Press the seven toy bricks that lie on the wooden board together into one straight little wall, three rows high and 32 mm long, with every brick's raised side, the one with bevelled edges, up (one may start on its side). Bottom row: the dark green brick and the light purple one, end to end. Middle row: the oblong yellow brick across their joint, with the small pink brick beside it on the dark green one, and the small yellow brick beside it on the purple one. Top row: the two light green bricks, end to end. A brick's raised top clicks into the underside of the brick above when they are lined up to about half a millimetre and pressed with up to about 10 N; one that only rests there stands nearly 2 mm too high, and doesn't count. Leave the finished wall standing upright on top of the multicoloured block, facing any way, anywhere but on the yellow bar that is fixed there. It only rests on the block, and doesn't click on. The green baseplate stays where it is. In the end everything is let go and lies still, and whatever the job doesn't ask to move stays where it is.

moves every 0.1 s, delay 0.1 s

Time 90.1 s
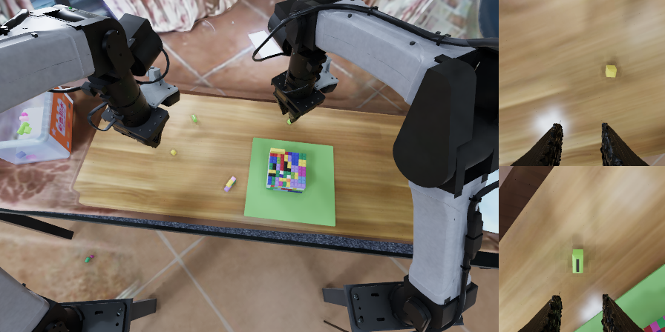C565 R526628340499600500559500419029 L450623318499600499590500456028

R502508501 L511525496499503500500
R502508501 L509519496
R501508501 L508515496
R500506501 L507511494
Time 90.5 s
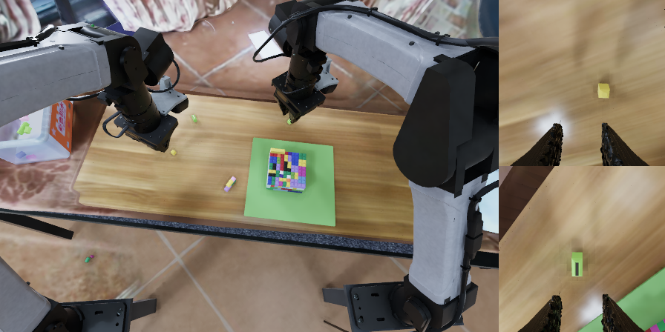C565 R526629340500600500559500419029 L453629319499600500589500454028

R499503501 L506509492
L505508490498502501500
L504507490497502501500
L503507490497502501500
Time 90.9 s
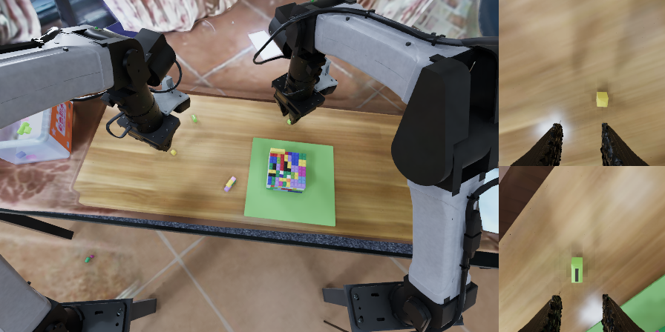C565 R527630340500600499559499420029 L454630320500600501589501454028

L503506490497502501500
L503506490497502501500
L503506490497502501500
L503507490497502501500
L503507490497502501500
L503506491497502501500
L502505493
L502505493
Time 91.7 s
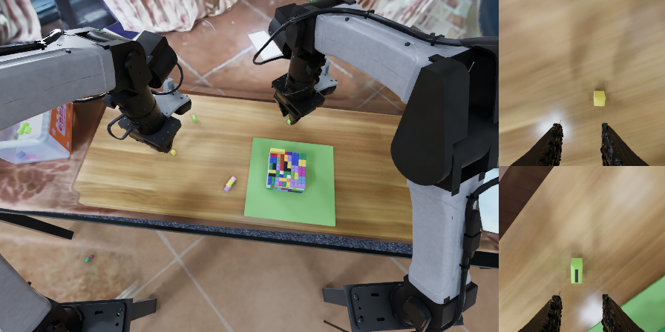C565 R527631340500600499560499420029 L454630319500600500589500454028

L502504493
L502504494
L503503494
L503504494
L503504494
L503504494
L502504494
L502504494
L502503494
L502503494
L502504494
L503504494
L505507495499501501500
L506511495
L507513494498500501500
L505512494
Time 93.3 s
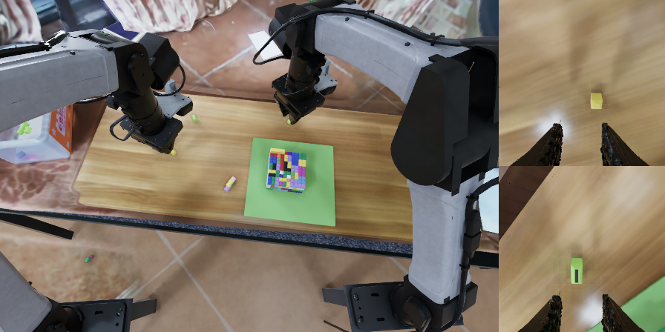C565 R527631340500600499560499420029 L455631319499600500589500454028

L504511495
L504511495499499501500
L505511494
L505511494
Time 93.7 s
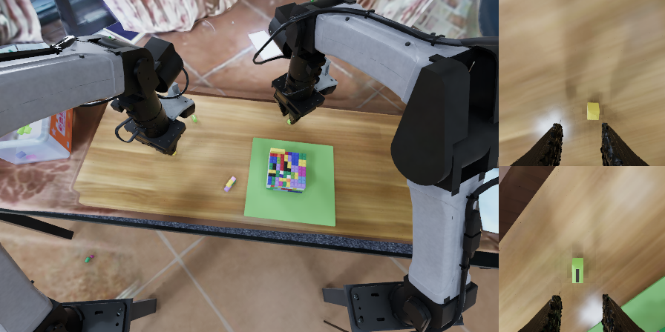C565 R527630341500600499560500420029 L456634319499600500589500455028

L505510494
L503508495
L502507494
L502506494
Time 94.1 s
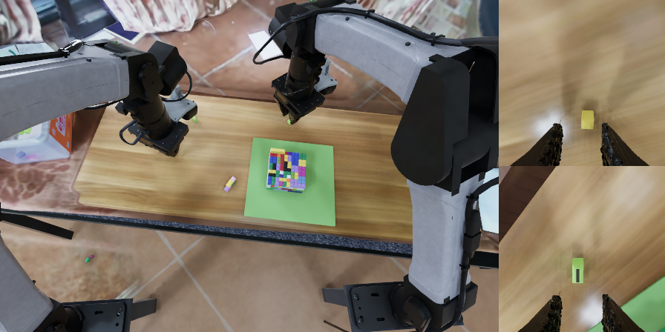C565 R527630341500600499560500420029 L457635319499600500589500455028

L501505494
L501505493
L501505493
L501505493
L501505493
L501505493
L501504494
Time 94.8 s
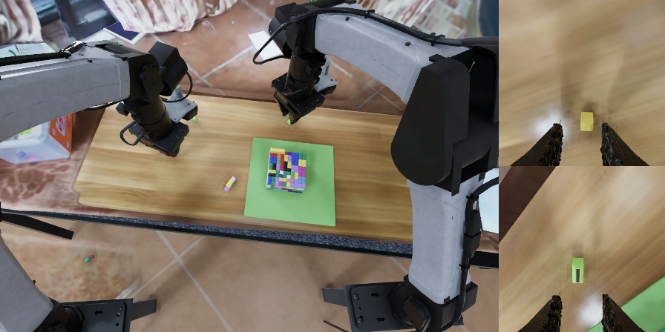C565 R527630341500600499560500420029 L457636319499600500589500455028

L501503497
L500501499
hold
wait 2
L500500500500500500472
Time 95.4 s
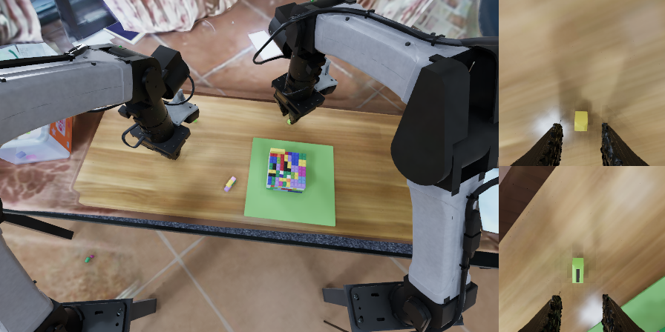C565 R527630341500600499560500420029 L457636318499600499589500455028

L500500500500500500472
L500500500500500500490
hold
hold
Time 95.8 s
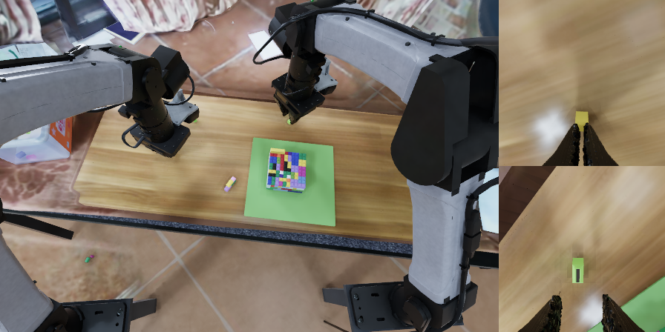C565 R527630341500600499560500420029 L457636318499600499589500455005

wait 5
L500491500
L500482500
L500469500
L500456500
L513446486500501500496
L526442469500503500496
L538443452499505500496
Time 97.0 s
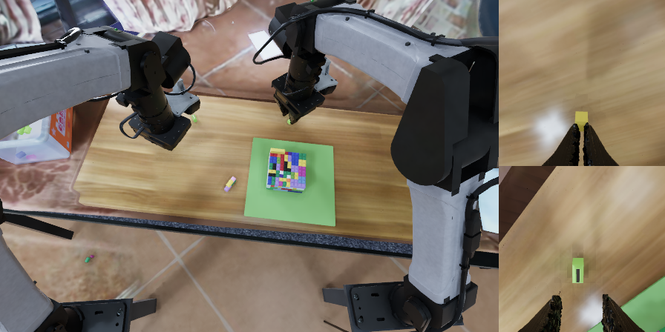C565 R527630341500600499560500420029 L460629318499600499589500454006

L543445446500505500496
L543454446501503499496
L542463447500501500495
L542477450500500500495
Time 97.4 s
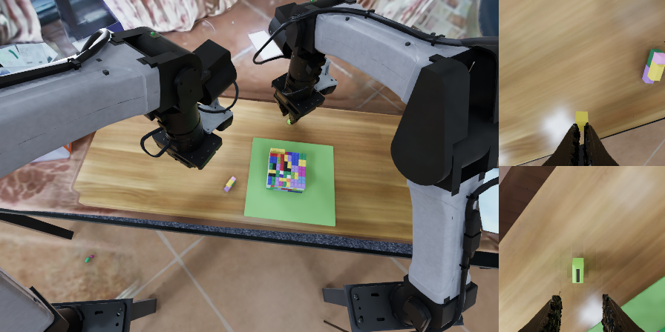C565 R527630341500600499560500420029 L477620303498600499584501445006

L544487453501500499495
L526499474501499499495
L509509495501499499495
L497516511501497498495
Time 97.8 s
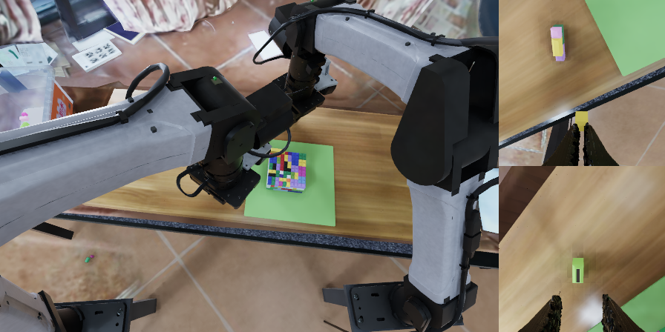C565 R527630341500600499560500420029 L491619288497600499580501440006

L494522516500497499495
L497521515
L499518513
L500512510
